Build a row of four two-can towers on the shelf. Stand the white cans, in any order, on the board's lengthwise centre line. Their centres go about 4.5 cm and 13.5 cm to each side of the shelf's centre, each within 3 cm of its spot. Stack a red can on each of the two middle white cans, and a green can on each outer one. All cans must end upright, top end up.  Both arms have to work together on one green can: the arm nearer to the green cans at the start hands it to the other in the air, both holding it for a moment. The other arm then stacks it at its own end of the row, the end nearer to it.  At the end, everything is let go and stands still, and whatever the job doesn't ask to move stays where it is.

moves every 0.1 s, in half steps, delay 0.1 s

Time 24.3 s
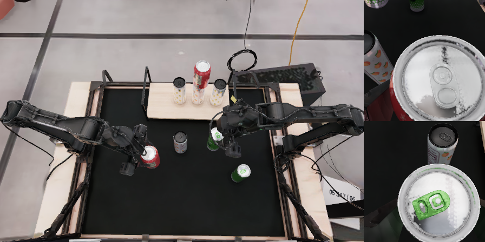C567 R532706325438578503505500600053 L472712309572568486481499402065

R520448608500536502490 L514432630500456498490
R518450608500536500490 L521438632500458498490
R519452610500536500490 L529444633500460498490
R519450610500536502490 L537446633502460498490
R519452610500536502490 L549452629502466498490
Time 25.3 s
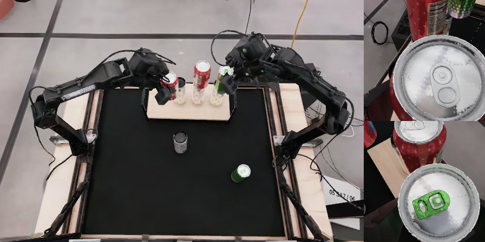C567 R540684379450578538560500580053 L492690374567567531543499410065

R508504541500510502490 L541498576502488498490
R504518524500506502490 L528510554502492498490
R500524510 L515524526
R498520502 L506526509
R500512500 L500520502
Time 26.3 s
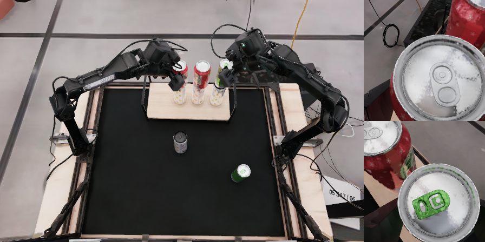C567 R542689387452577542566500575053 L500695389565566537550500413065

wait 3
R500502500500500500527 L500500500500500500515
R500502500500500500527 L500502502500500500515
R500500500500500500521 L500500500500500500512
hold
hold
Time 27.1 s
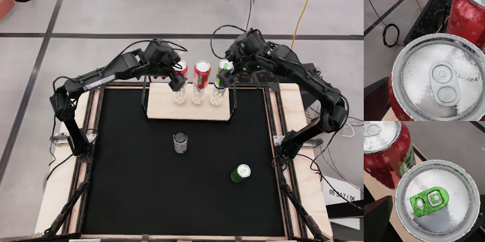C567 R542689387453578542566500575078 L500696389565566537550500413079

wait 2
R510502490 L493500497498500502500
R521502482498500498500 L484504493
R543500457500498498500 L465500478497500507500
R561500436 L451496468496502509500
R567514404502490502500 L441500446494506509500
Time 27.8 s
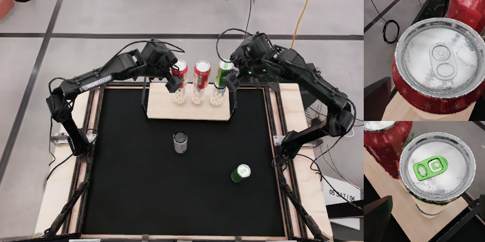C567 R548689381453578541565500576078 L495696386563569536550500413079

R568528384503482504500 L439512426492508512500
R555548370501472504500 L452528409492514514500
R544556368501464504500 L467540398493520516500
R534566367500454502500 L488550394493526516500
R528570369503448504500 L500556392495528515500
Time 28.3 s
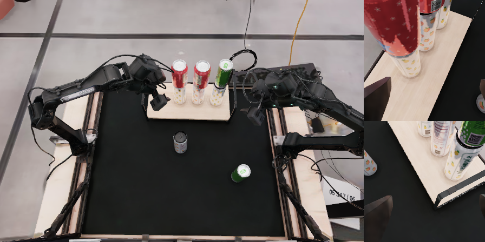C567 R562699351443576530546500589078 L484700366559577524539500408079

R522572370501440504500 L511560394495528515500
R520572368501434504500 L515560395495530517500
R520570370501432504500 L517556405497528515500
R523568372501428504500 L516552412499526514500
R519558393498438502500 L513542428498520511500
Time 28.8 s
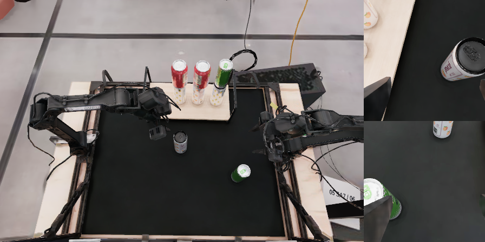C567 R568716317432573495492500600078 L486714340552585508515500401079

R514546412498450502500 L510534443500516508500
R509530441498466502500 L505522462499510506500
R507520462498478502500 L503514475501508504500
R503508483500492502500 L500506492
R501502494
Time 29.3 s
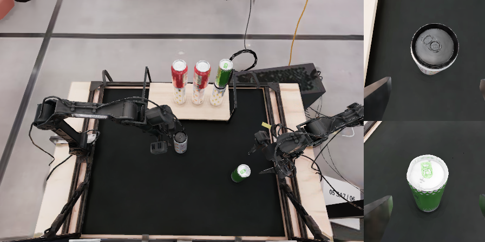C567 R571725300436572472459500591078 L488721329547588502504500400079

hold
hold
hold
hold
R497504496 L504506499
R495508493 L508510500
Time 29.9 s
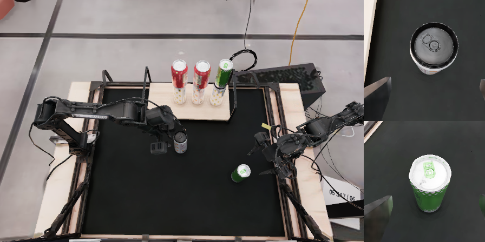C567 R571725300436571472459500591078 L488721329547588502504500400079

R486522488500498500500 L518522499
R477530486 L526530499
R468542484 L535542500
R462548483 L541550500
R467546486 L539548501
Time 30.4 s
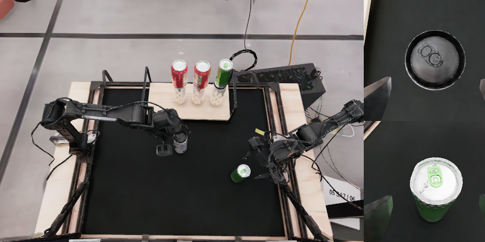C567 R566732297436571471458500591078 L494728329547588501504500400079

R471538487500502500500 L531540500
R480526492 L522524500
R487516494 L514516499
R493508497500502500460 L508506500500500500462
R498504500500500500460 L504502501500500500462
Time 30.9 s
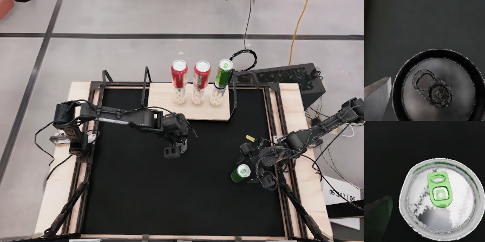C567 R561740294437573472459499591072 L500736329547588501504500400073

R500502502500500498470 L500500500500500500475
R500500502500500500484 L500500500500500500485
R500498500500500500484 L500502500500500500485
R500502500500500500484 L500500498500500500485
L500500500
hold
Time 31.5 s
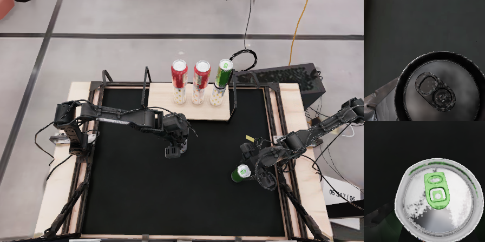C567 R560740294437573472459500591053 L500736329547588502504500400057

hold
hold
R500486500 L500484500
R498470500498502502490 L498468500
R480446514498510502490 L477446519500502498490
R460428526498518502490 L458432536499504496490
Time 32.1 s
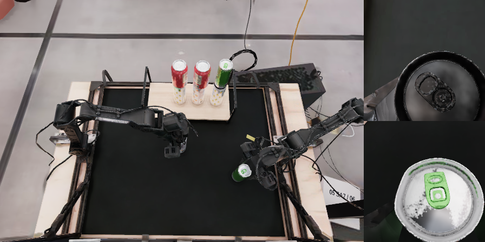C567 R560737295437573473460500592053 L499733329546589501504500400057

R431418545500528502490 L427438565
R411416559500532500490 L404454583
R397414568500534502490 L404466606500496500490
R395420571500532502490 L414468618500490500490
R393426571498528502490 L448472634502488498490
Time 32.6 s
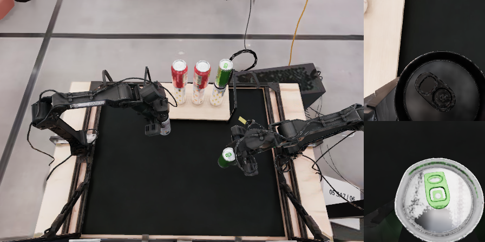C567 R540718308432573489484500599053 L480721350547588501505498400057

R391426571498526502490 L474476643502488498490
R391426571500522502490 L500482640502492498490
R393426571500520502490 L511488632
R395428571500518502490 L513508601
R399430568500516502490 L512522573
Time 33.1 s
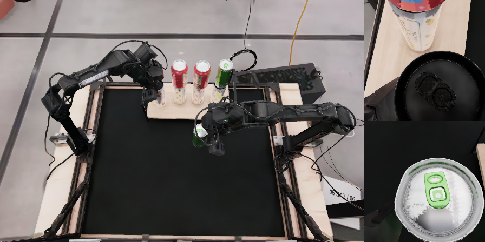C567 R513701326431573504505500600053 L476718383547588504512498401057

R415442557500512502490 L507532535
R431450545500508502490 L504534511
R455468529 L502524500
R471476520500504502490 L502514500
R487488508
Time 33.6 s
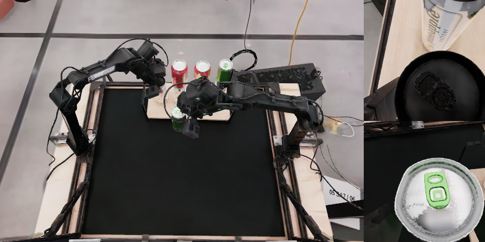C567 R495690337432573509513500599053 L477725390547588503512498401057

R496492501
R500494500
R500494502
hold
hold
R500496500
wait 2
L500500500500500500523
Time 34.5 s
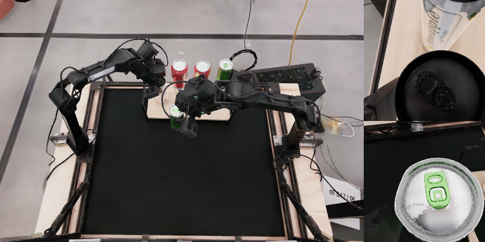C567 R494689338431572510514500599053 L477725390548588504511498401057

L500500500500500500523
L502500500500500500518
hold
hold
hold
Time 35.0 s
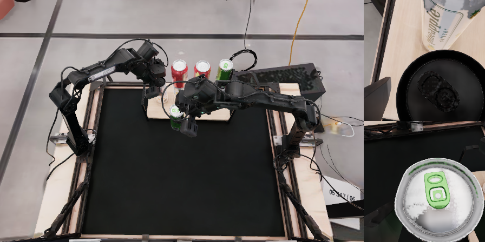C567 R494689338431572510514500599053 L477726390548588503511498401079

hold
L494490499500498498500
L487484498499496496500
L473458495502488489500
L460436491501482486500
L458416469504482479500
L462410448505484475500
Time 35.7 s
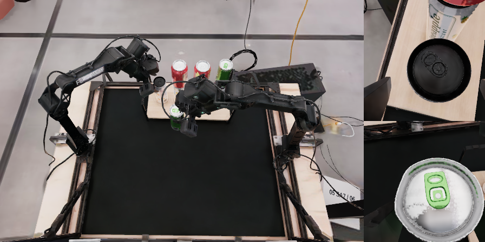C567 R494689338431572510514500599053 L471716388554584510520498402079

L481424420507492472500
L500440402507500470500
L520464380508508466500
L533476372509510462500
L541486370507512462500
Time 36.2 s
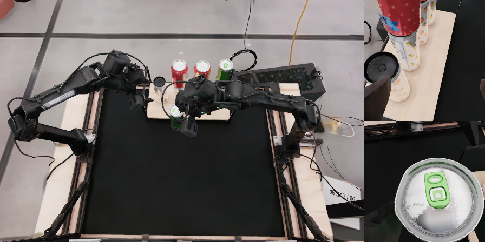C567 R494689338431572510514500599053 L471700365574566515521499402079

L540488377506512464500
L532490398505510471500
L527494418504508477500
L518494446503504483500
L510496466500502490500
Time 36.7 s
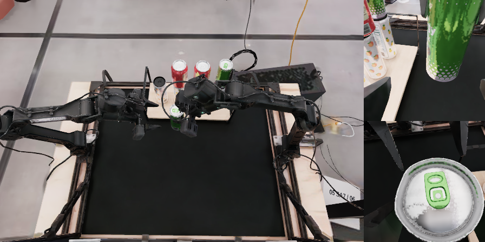C567 R494689338431572510514500599053 L480697339589544511512500401079

L504500487
hold
hold
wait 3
L506502501
L513502504
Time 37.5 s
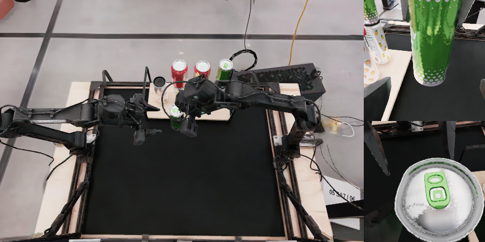C567 R494689338431572510514500599053 L481697336591541510512499401079

L529504505
L542504504
L556508508
L565510510
L561508509
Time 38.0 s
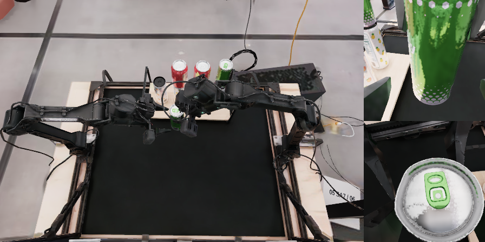C567 R494689338431572510514500599053 L490699337591541511512499401079

L552506508
L536504506
L523504504
L510502500502500500460
L504500499502500498460
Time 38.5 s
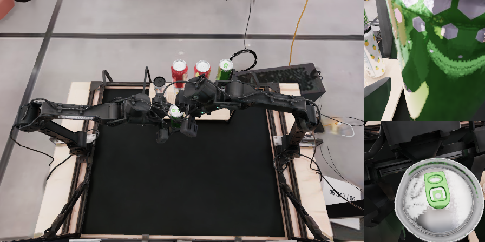C567 R494689338431572510514500599053 L500701339590541511512499401073

L500498500500500500470
L500500500500500500485
L500498500500500500485
L500500500500500500485
hold
